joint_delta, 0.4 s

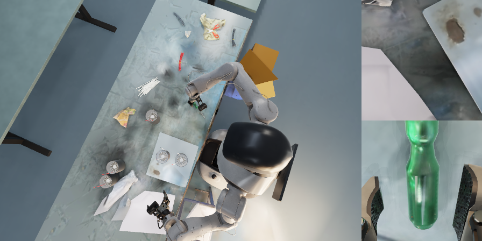R joints 9 -51 -52 -78 -104 -38 -26, 373 -291 15, -15 10 -98, 57 82 0, 56. L joints 103 -68 -136 -114 34 -49 -65, 352 446 243, 75 -30 -59, -39 -92 -3, 121. Camera 319 90 1424, 7 -14 -99, -92 -39 -1

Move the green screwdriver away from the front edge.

R495497501505500503502500
